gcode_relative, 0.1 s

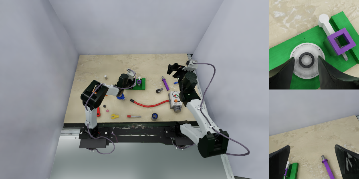R 365 -268 308, 100 -2 -1, -2 -96 -28, 88. L 418 32 30, 72 -47 -51, -55 -84 0, 44. Camera -163 8 966, 48 0 -88, -1 -100 -1

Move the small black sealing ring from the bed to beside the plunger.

T2 G91 G1 X0.1 Y-0.4 Z-0.9 A0.0 B0.0 C-0.4 S22.5
